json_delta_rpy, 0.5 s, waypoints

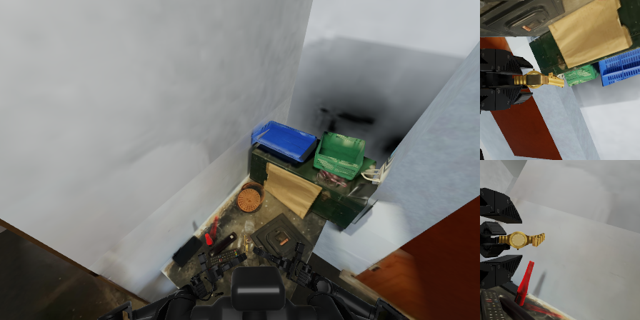R 300 -42 208, 38 91 18, 42 0 -91, 54. L 274 16 195, 41 -89 19, -42 0 91, 18. Camera -61 54 1200, 70 -2 -71, -2 -100 1

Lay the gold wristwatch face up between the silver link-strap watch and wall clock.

{"right": {"position": {"x": 11.5, "y": 28.1, "z": 2.8}, "rotation": {"roll": 0.8, "pitch": 1.4, "yaw": -0.6}}, "left": {"rotation": {"roll": 0.1, "pitch": 0.0, "yaw": 0.0}, "grip": 0.00}}
